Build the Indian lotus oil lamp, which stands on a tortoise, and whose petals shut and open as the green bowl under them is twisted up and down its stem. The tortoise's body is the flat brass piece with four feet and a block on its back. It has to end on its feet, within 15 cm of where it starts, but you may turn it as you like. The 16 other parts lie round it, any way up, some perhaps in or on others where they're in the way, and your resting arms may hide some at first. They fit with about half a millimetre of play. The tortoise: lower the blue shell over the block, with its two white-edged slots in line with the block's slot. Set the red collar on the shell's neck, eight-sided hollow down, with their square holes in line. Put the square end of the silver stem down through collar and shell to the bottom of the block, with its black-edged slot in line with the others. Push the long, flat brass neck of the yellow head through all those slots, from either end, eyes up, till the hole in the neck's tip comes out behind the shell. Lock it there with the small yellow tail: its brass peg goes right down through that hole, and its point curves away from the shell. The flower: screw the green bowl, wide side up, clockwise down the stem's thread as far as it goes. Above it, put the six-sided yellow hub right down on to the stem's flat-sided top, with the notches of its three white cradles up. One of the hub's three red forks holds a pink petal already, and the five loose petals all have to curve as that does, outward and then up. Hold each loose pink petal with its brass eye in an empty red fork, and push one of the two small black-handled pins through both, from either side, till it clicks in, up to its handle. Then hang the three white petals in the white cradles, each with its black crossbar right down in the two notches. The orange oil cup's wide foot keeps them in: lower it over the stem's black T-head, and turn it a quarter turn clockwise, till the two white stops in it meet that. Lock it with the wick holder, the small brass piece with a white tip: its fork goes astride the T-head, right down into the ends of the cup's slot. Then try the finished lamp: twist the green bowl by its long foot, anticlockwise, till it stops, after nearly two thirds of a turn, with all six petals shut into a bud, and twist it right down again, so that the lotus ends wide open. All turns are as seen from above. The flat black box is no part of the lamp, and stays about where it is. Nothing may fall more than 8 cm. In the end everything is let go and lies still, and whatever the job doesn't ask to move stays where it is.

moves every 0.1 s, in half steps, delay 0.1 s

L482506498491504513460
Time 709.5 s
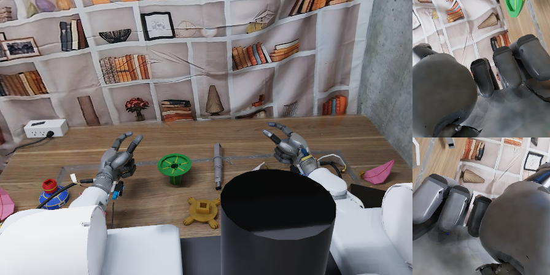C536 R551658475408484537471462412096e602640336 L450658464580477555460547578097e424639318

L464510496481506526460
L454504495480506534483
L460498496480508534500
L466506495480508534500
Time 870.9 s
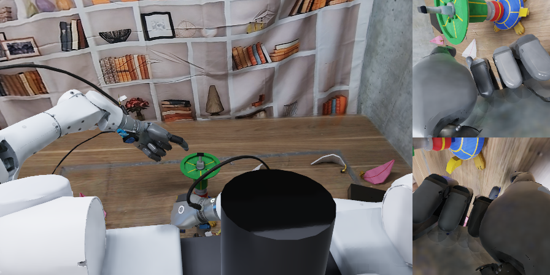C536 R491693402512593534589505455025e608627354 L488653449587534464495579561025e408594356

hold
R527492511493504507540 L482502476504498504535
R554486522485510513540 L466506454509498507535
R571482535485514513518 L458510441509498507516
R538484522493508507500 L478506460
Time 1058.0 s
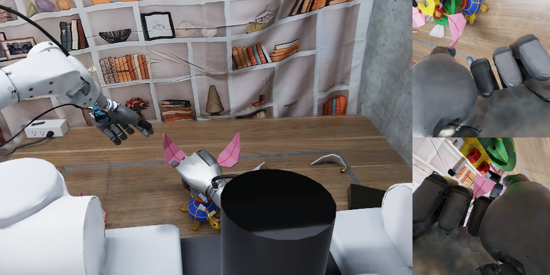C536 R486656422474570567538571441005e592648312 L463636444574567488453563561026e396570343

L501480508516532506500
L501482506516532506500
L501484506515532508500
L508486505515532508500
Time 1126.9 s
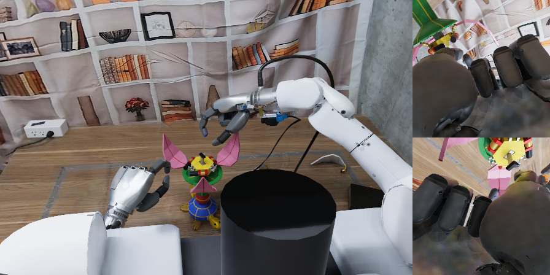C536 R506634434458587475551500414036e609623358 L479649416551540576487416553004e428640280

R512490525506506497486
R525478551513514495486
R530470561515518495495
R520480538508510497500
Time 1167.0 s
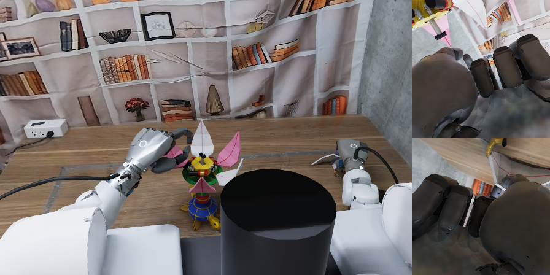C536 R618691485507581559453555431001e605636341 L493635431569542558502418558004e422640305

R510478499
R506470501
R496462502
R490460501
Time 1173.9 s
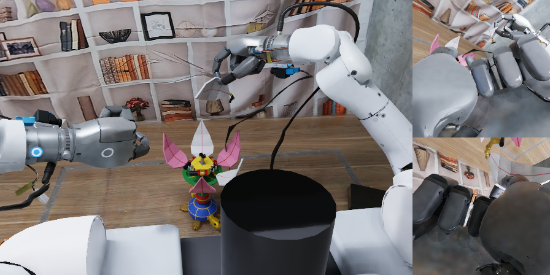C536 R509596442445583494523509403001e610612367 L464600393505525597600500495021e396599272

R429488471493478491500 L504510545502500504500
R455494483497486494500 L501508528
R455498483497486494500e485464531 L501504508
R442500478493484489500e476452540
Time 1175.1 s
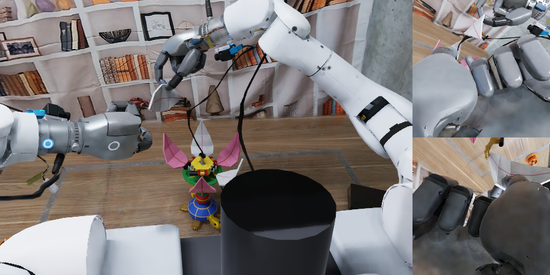C536 R478595430467589470552491415001e592591386 L465601399504524597600502495021e393596277

R471518491497492492500e485470513
R477514492497494494500e491466511
R484510496499496494500
R488512497498496496500
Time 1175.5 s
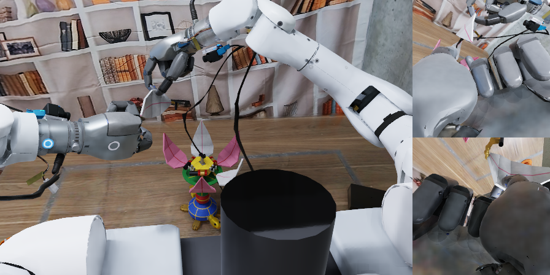C536 R473597429472590467556487418001e588587389 L465601399504524597600502495021e393596277

R485510492498494496500
R487508493498496496500
R484508494498496496500e493476505
R488508495e497474506
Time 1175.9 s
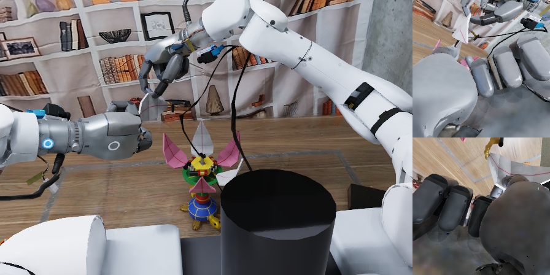C536 R470599428475590465558485420001e586585389 L465601399504524597600502495021e393596277

R496506500
hold
hold
hold
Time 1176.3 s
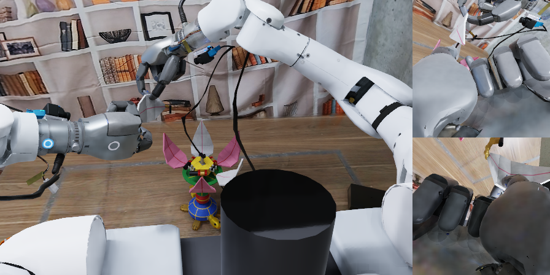C536 R469600427477591465559484421001e586583390 L465601399504524597600502495021e393595278

hold
L504506524502496502500
L504510543504494504500
L505510531
L506510525502496502500
L503508528502494502500
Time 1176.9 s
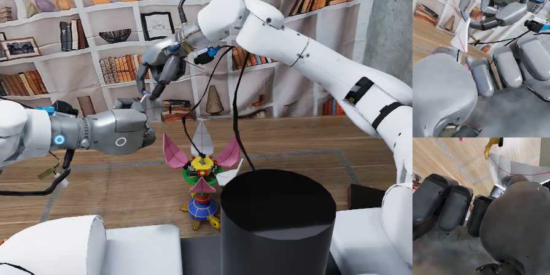C536 R469600427477591465558484420001e586583390 L465603405500522598600504499021e392593282

L502508520
L501506514e498504516
L500504516e498508516
L500502518
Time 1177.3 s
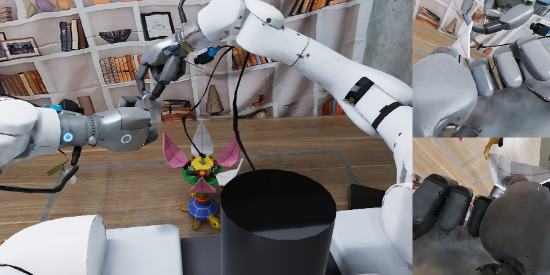C536 R469600427477591465558484420001e586583390 L466604409499521598600505500021e391591285

L498502516
L499502512
L499504512
L499504514
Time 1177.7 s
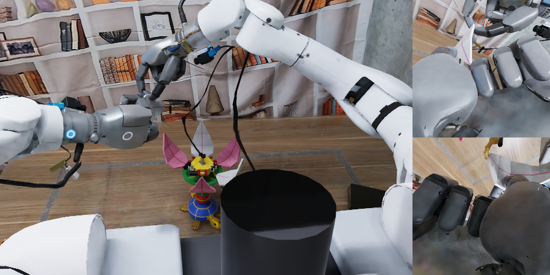C536 R469600427477591465558484420001e586583390 L466604412499521598600505500021e390591288

L499504512e501510512
L499502506500498500477e501512508
L500498502500498500477
hold
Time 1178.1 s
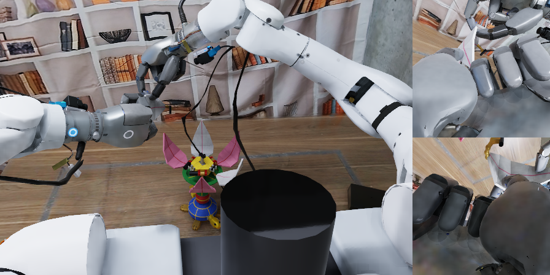C536 R469600427477591465559484420001e586583390 L465605414498521598600505501003e390591290

hold
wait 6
R502500502500500500524
R504500504500500500524
R505490507500500500514
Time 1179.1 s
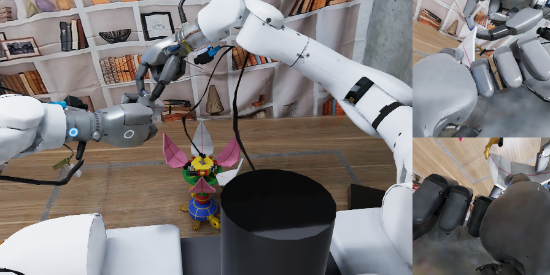C536 R469600427477591465559484421014e586582390 L465605414498522598600505501002e390591290

R507480511
R509464515
R508454517e504456504
R508444519e504448504
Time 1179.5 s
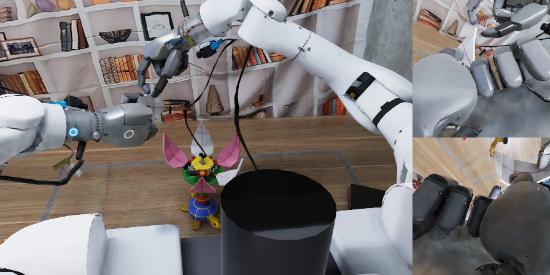C536 R470596429477590464559483421021e586580390 L465605414498522598600505501002e390591290

R516444526
R510468517
R503488508
hold
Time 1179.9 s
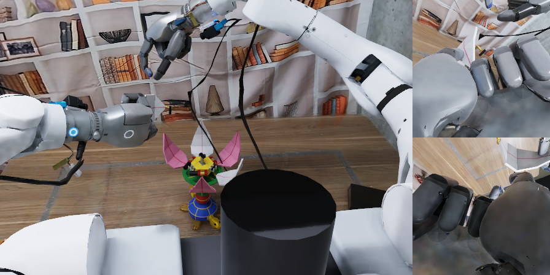C536 R472587433477591465558484420021e586573391 L465605414498522598600505501002e390591290

hold
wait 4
L470506497486496495500
L442512492473492489500
L445504503483490492500
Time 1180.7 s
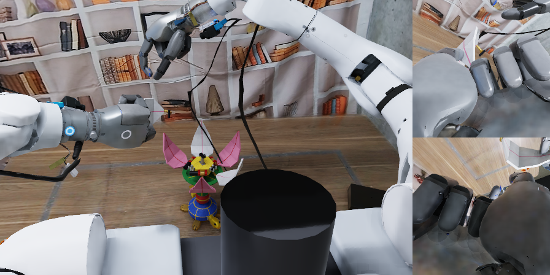C536 R472587433477591465558484420021e586572391 L463607412498529596600503502002e390591290

L457506504483490492500e499500514
Re506482499 L464518496471488489500e496490524
Re508480499 L464522500467486489500
R504502504 L470524503467486489500
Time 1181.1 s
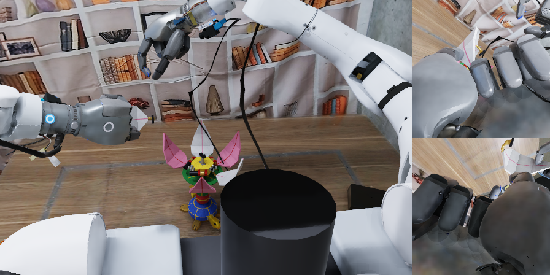C536 R472587432476590464559484421021e587571391 L455610412493546588599496510002e390589293

L476526504465486488500
L479526504465488488500
L487526505467488489500e500458540
L493528505465486488500e499482552
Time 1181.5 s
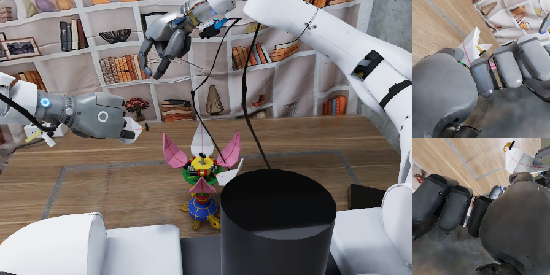C536 R472587432477591465558484421021e587570391 L452614411492567573598490520002e389580299

L501526506465486488500
Re506484499 L509518511465486488500
R525482492501502512500e545502488 L519518512463486488500
R549468489504506522500 L527518511461486486500e503534593
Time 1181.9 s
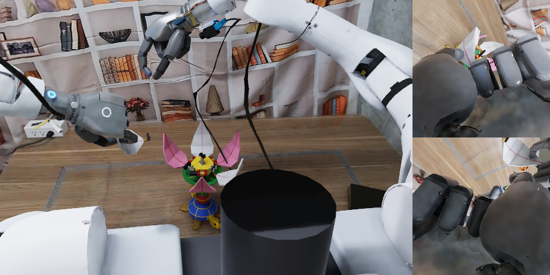C536 R473586432475590464559485420021e589570390 L453620411492582557595488530002e389579309

R541472490502506520500 L529512509469490489500e506536583
R534508483500502520500 L537510512473494491500e510530575
R538540482502502524500 L537508514477494490500
R546558486500506522500 L531512511479492492500
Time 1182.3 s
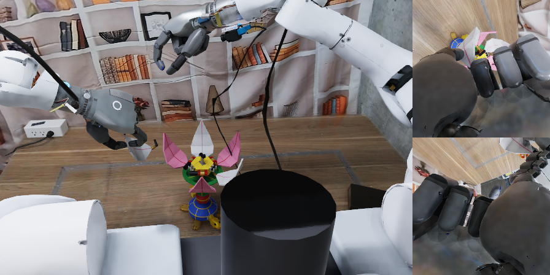C536 R482584431460586468557496418022e603577385 L458623412496593538591488540002e390585322

R534562479498502518500 L535516508479492492500
R526562483500502516500 L539516508479492492500
R525570486501502514500 L543518508477492492500
R515548489499500508500 L527514507484496494500
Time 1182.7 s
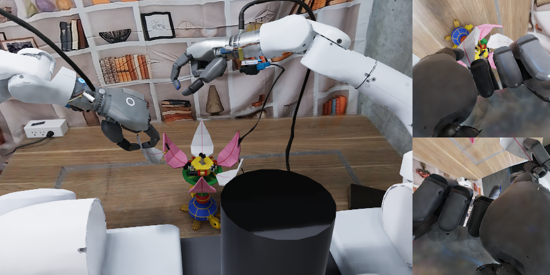C536 R489597429449581470554504416022e615589374 L466626413500597522588489547002e392587330

R515548491497502508500 L532514505486496495500
R517554494501502512500 L544514506482494494500
R523576492499502510500 L556518506481494492500
R513552493497502506500 L536512506486496495500
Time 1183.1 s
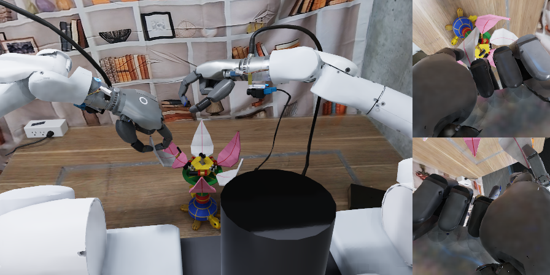C536 R493607428443577472553509416022e621595367 L473628415504599511585491551002e395590336

R511550493497502506500 L520514502492498497500
R511560491499500508500 L518518504494498499500
R515574491497502508500 L520522502494498499500
R513560495495502506500 L516518500494498497500
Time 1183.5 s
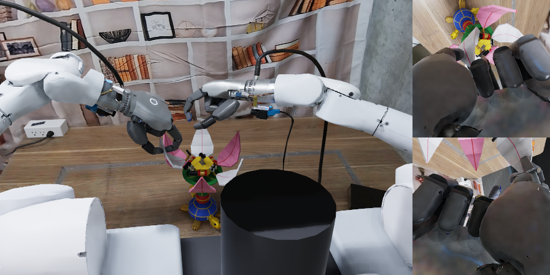C536 R495618427439575473552512415022e624600362 L479630415506600505584492553002e397592339

R510548497495502506500 L506518501
R508540499 L502518500
R508540499498502504500 L500516500
R506532499 L500514500
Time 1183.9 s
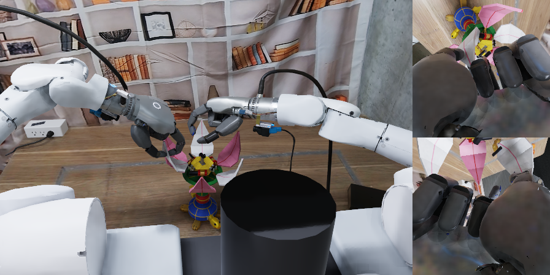C536 R497627426437573473551512415022e625603358 L480633416507600504584492554002e397593340

R506526501 L500512500
R506520501 L500510500
R504518500500502504500e499514490 L500508500
R504518500e499514490 L500508500
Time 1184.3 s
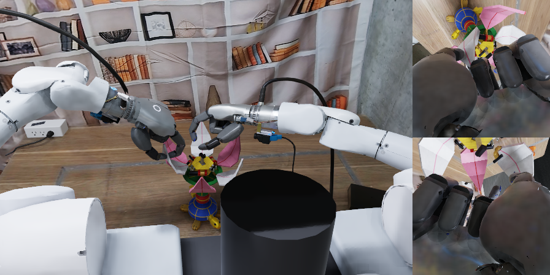C536 R498632425436572473551513415022e625605357 L480635416507600504584492554002e397594340

R504516502 L500508500
R504510504 L500508500
R502506502 L500506500
hold
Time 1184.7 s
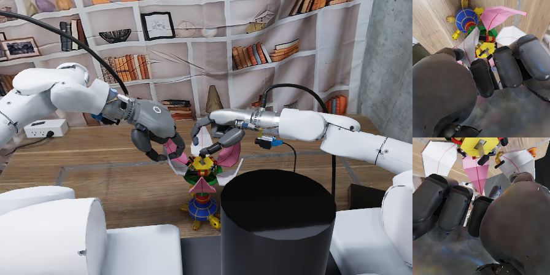C536 R498635425436572473550514415022e625606356 L480636416507600503584492554002e397594340

hold
hold
L500508502
L500514502
L500512500
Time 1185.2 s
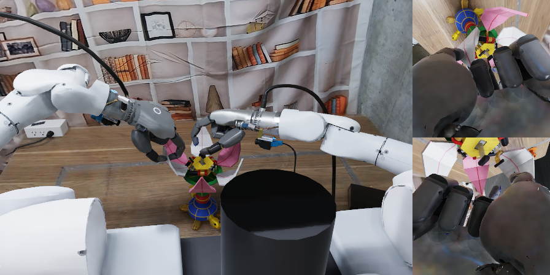C536 R498635425435571473550514415022e625606356 L480637416507600504584492554002e398595340

L500510500
L500512500
L500512500
L500510498
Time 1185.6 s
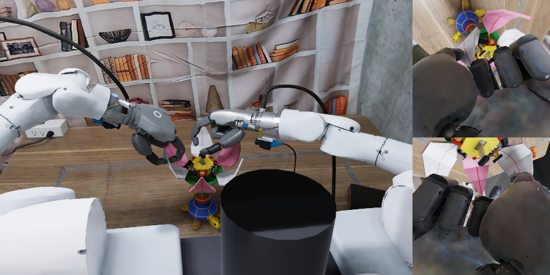C536 R498635425435571473550513414022e625606356 L480639416507600503584492554002e398596340

L500508500
L500510500
L500510500
L500510500
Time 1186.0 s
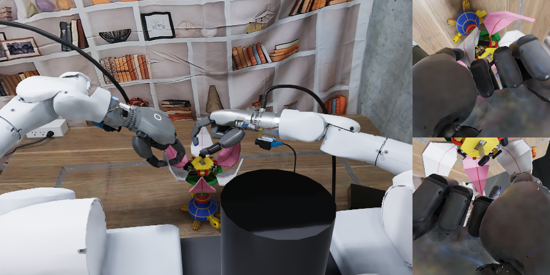C536 R498635425435571473550513414022e625606356 L480641416507600503584492554002e398596339

L500510500
L500510500
L500510500
L500510500
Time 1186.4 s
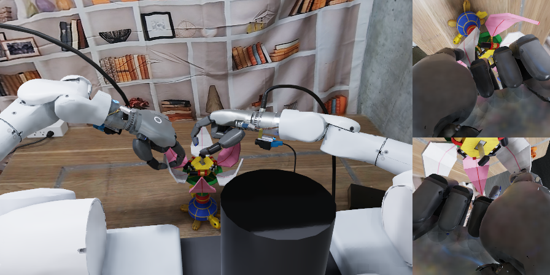C536 R498635425435571473550513414022e625606356 L479643416507600503584492554002e398597339

L500506500
hold
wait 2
L500502500500500500524
L500502500500500500524
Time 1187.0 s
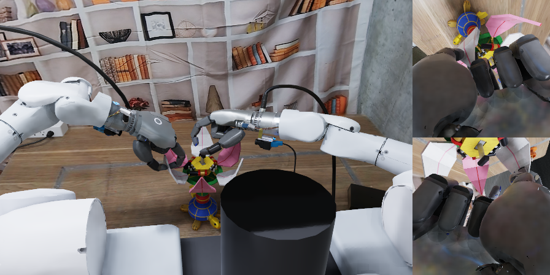C536 R498635425435571473550513414022e625606356 L480644416507600504584492554004e398598339

L500500498500500502515
hold
hold
hold
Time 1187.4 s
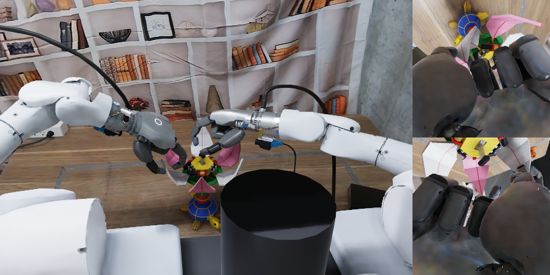C536 R498635425435571473550513414022e625606356 L479644416506600504584493554021e398597339

hold
L500488500
L496476500
L494468497
L494466497
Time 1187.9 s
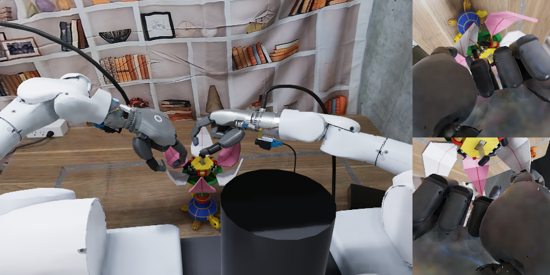C536 R498635425435571473550513414022e625606356 L479641415507600503584493554021e398596339

L496450500
L496436502
L495456506
L495486506
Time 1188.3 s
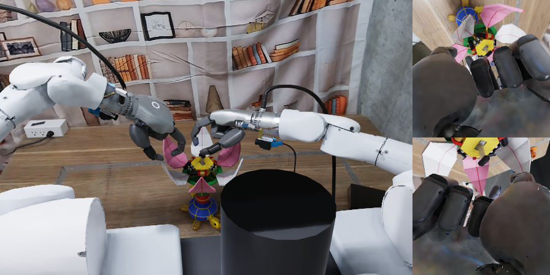C536 R498635425435571473550513414022e625606356 L479631415507600503584493554021e397592340

hold
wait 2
L469496493499488494500
L441492488497478488500
L437494488497478490500
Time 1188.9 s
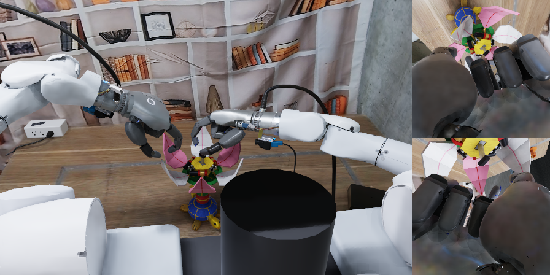C536 R498635425435571473550513414022e625606356 L475629415510599503581490558021e395590336

L439502484497478490500
L436506481497474486500
L441510484495478489500
L440518480495478491500e492482435
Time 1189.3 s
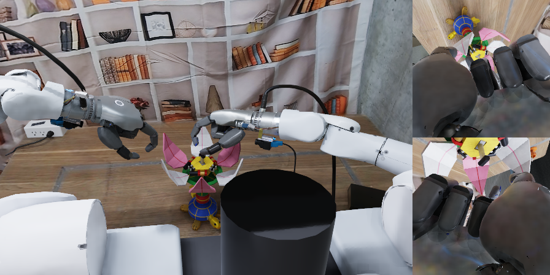C536 R498635425435571473550513414022e625606356 L463629412518598504569484571021e389584320

L438514480495476487500
L438518482495478489500
L432522479495474485500e505528432
L422526476494472483500e509570427
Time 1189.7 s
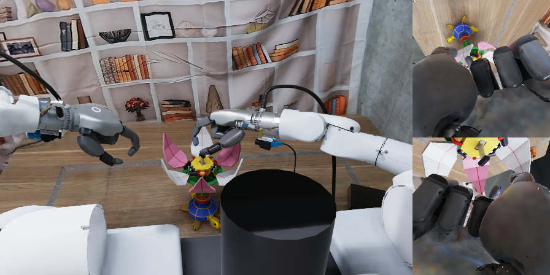C536 R498635425435571473550513414022e625606356 L453630410524597506558481579021e389585309

L420526476494470483500e513592427
L416528475496468483500
L424520478498472484500
L437518484497478486500
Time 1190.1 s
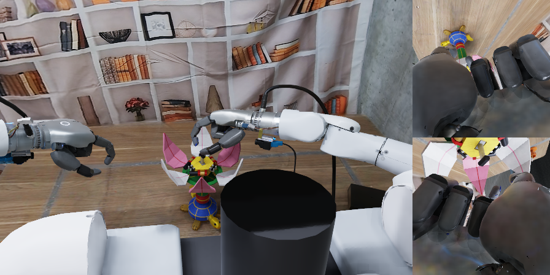C536 R498635425435571473550513414022e625606356 L439635406533594508540479589021e391598297

L437520486497478488500e518544460
L433522483497476488500e521544456
L439520486497476488500
L439522484497476488500
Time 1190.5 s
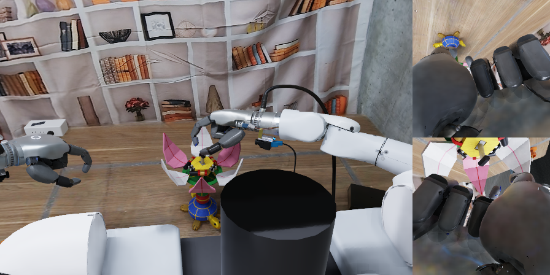C536 R498635425435571473550513414022e625606356 L427639403540591512524478595021e395607289

L434526481497474486500
L435528483497476488500
L437528486497476488500
L435528485497476488500
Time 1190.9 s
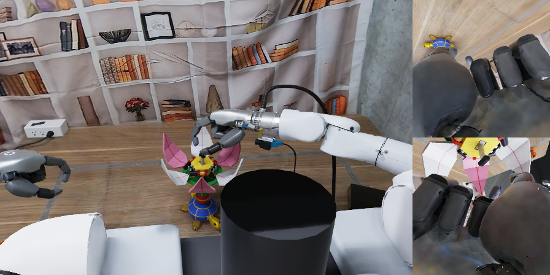C536 R498635425435571473550513414022e625606356 L415644400545587517506478597021e398611282

L437530484497476488500
L437532484497476488500
L435534483497476488500
L435534483497476488500
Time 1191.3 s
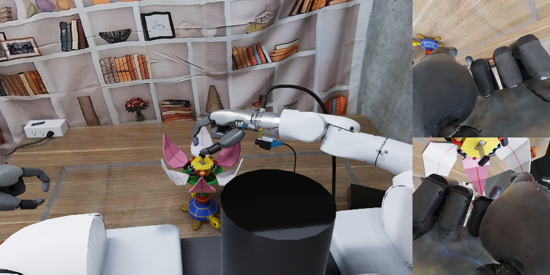C536 R498635425435571473550513414022e625606356 L403650397550584523489480597021e401615278

L437536484497476488500
L437540484495476485500
L443538486495476487500
L443538486497476488500
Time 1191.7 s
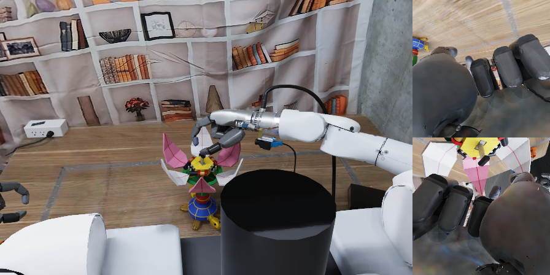C536 R498635425435571473550513414022e625606356 L391657394553580529471485595021e404618276

L441540484499478488500
L437542484497476488500
L441544486497478488500
L443546486497478488500
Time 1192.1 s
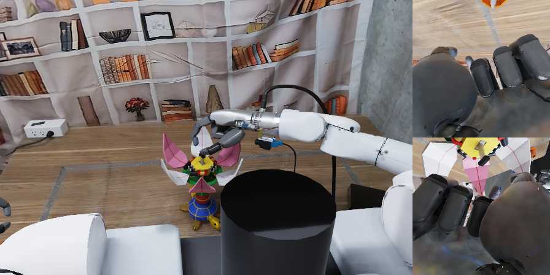C536 R498635425435571473550513414022e625606356 L379665391554576536456489589021e406620275

L447542489497478488500
L465528492499486492500
L472524495501488494500
L472522495501490494500
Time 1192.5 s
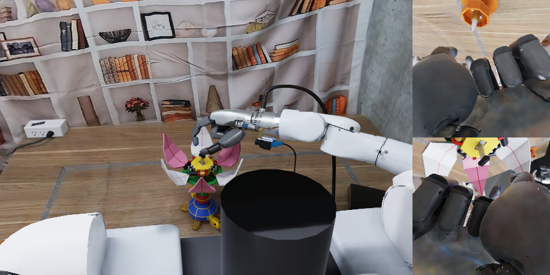C536 R498635425435571473550513414022e625606356 L370673389554573542444494583021e407622277

L477524494499490494500
L480520496499492494500
L484514498500494496500
L486512499500494498500
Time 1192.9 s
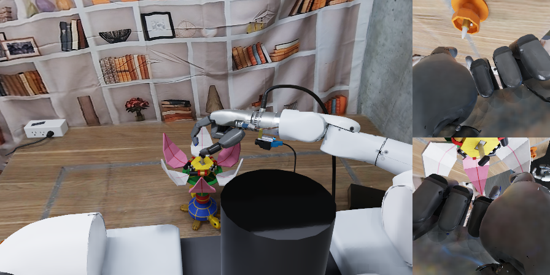C536 R498635425435571473550513414022e625606356 L365677388555571545439497579021e407624279

L488508499
L488510497498496498500
L490512499498496496500
L490510499500496496500
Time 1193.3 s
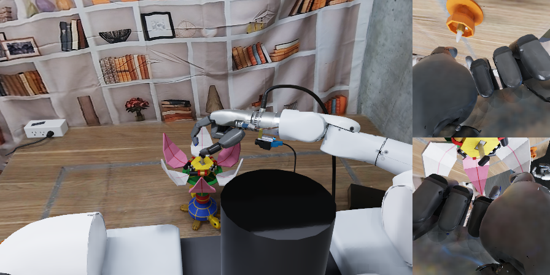C536 R498635425435571473550513414022e625606356 L363679387554570546437498578021e407624281

L494506499
hold
hold
hold
